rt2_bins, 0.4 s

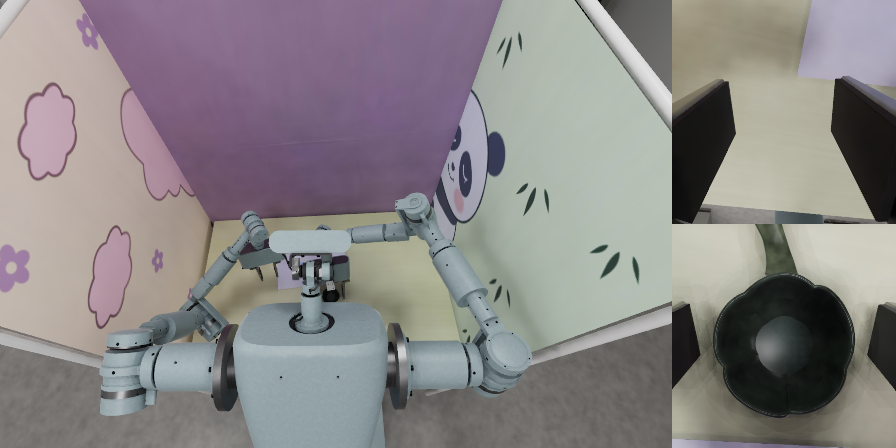R 319 -33 28, -42 -7 -90, -17 99 0, 88. L 377 195 109, -20 -5 -98, 26 -97 0, 49. Camera -106 -43 1332, 49 -1 -87, -1 -100 0

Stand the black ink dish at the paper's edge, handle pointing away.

0 147 107 165 129 130 136 0 126 123 127 127 129 127 0
